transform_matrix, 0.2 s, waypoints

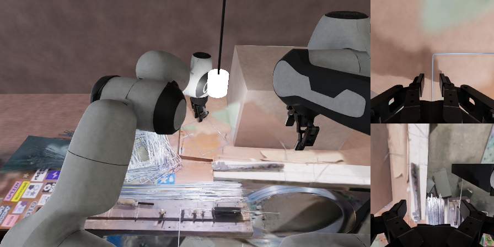R 335 -257 313, 3 -2 -100, -100 1 -3, 85. L 705 6 54, 5 3 -100, -87 -50 -5, 26. Camera -122 22 792, 73 4 -69, 3 -100 -3
right matrix: -0.011 -1.000 0.029 0.335 -1.000 0.010 -0.015 -0.257 0.015 -0.029 -0.999 0.313; gripper: 0.085
left matrix: 0.499 -0.865 0.047 0.705 -0.867 -0.498 0.029 0.006 -0.002 -0.055 -0.998 0.054; gripper: 0.026

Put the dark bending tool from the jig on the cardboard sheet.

left matrix: 0.498 -0.866 0.050 0.703 -0.867 -0.497 0.028 0.006 0.001 -0.057 -0.998 0.064
